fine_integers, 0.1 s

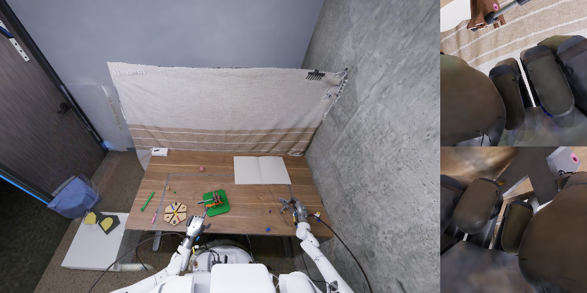R 529 -461 63, 66 44 -61, -56 83 -1, 27, tips -13 -150 234, -11 -183 235, 4 -138 136, 28 -137 128, 36 -151 114. L 384 133 179, 63 -36 -69, 76 12 63, 92, tips -67 119 222, -69 224 220, -24 140 124, -1 144 121, 16 150 113. Camera -42 73 1317, 67 -2 -74, -2 -100 1
52864,-46051,6336,-6664,21433,3198,2703,-1326,-14954,23450,-1123,-18253,23525,369,-13828,13601,2827,-13684,12781,3633,-15085,11403,38371,13259,17929,16709,16478,2705,9173,-6747,11868,22184,-6876,22387,22025,-2417,14015,12437,-76,14422,12144,1605,15042,11319

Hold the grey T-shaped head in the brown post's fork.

52904,-46064,6560,-6664,21431,3203,9,-1326,-14954,23450,-1122,-18252,23525,363,-13835,13591,2830,-13681,12786,3631,-15088,11400,38361,13251,17921,16714,16475,2713,9364,-6731,11921,22195,-6841,22313,22050,-2418,14017,12435,-75,14422,12144,1605,15042,11319
